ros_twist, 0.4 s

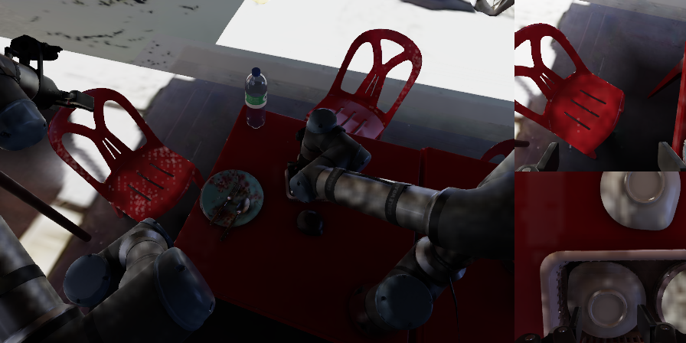R 408 -176 72, 0 1 -100, 8 -100 -1, 53. L 368 450 423, 48 1 -88, 2 -100 0, 87. Camera -124 -36 974, 52 3 -85, 6 -100 1

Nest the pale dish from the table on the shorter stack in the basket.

right_twist: {linear: {x: 0.249, y: -0.066, z: -0.005}, angular: {x: 0.00, y: 0.00, z: 0.00}}
right_gripper: {position: 0.054}
left_twist: {linear: {x: 0.000, y: 0.000, z: 0.000}, angular: {x: 0.00, y: 0.00, z: 0.00}}
left_gripper: {position: 0.087}
